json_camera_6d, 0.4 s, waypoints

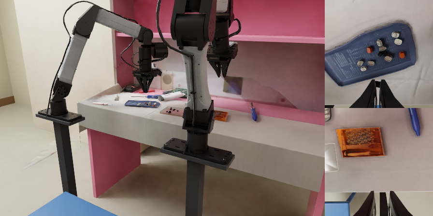R 213 -125 937, 17 81 56, 86 15 -49, 18. L -77 -84 1196, -1 95 32, 86 17 -48, 7. Camera 373, 0 -95 -31
{"right": {"position": [0.213, -0.125, 0.937], "rotation": [0.480, -0.563, 0.673, 0.860, 0.151, -0.487], "gripper": 0.018}, "left": {"position": [-0.077, -0.084, 1.196], "rotation": [0.509, -0.273, 0.817, 0.861, 0.167, -0.480], "gripper": 0.007}}

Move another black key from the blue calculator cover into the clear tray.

{"right": {"position": [0.213, -0.125, 0.937], "rotation": [0.480, -0.562, 0.673, 0.860, 0.151, -0.487], "gripper": 0.017}, "left": {"position": [-0.015, -0.069, 1.144], "rotation": [0.639, -0.409, 0.652, 0.733, 0.067, -0.677], "gripper": 0.000}}
